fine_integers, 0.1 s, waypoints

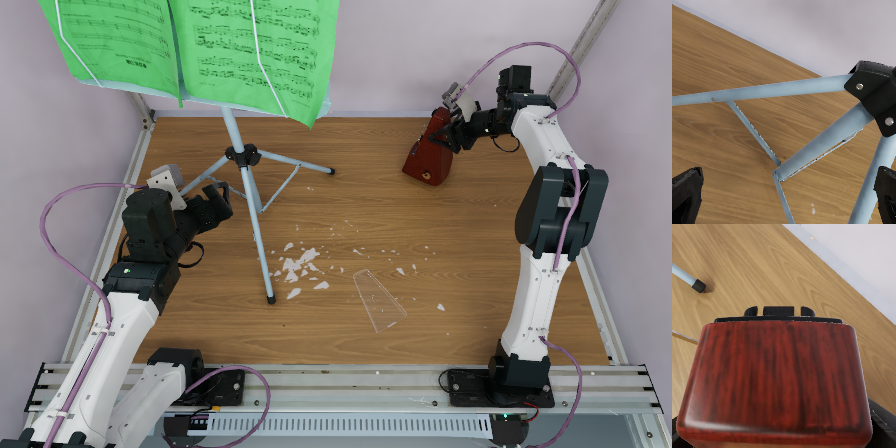R 552 -224 154, 41 68 -61, 84 -54 -5, 60. L 317 276 219, 91 -12 -41, 9 -89 45, 89. Camera -110 18 847, 50 0 -86, 1 -100 0
55249,-22378,15397,-21783,-11522,-10395,5965,31717,27617,21857,23375,4620,14636,8940

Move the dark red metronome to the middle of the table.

55266,-22080,17283,-21337,-11731,-11039,4936,31720,27617,21869,23372,4618,14640,8940
